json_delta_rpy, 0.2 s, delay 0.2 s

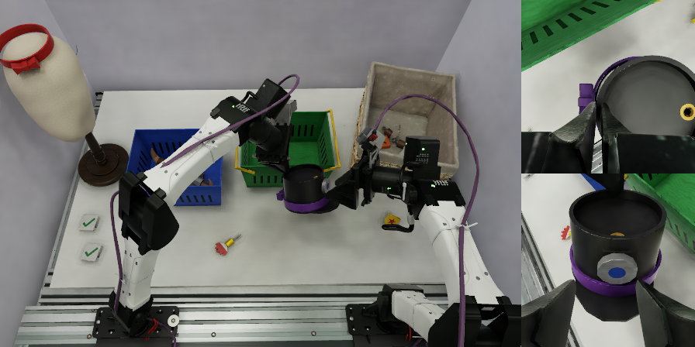R 250 -171 222, 38 85 -35, 78 -51 -37, 54. L 327 -61 194, 24 -48 -84, -36 -85 39, 5. Camera -162 3 941, 53 0 -85, -1 -100 0

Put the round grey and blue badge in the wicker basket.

{"right": {"position": {"x": 2.6, "y": 4.1, "z": -2.3}, "rotation": {"roll": 0.1, "pitch": 0.1, "yaw": 0.0}, "grip": 0.57}, "left": {"grip": 0.00}}
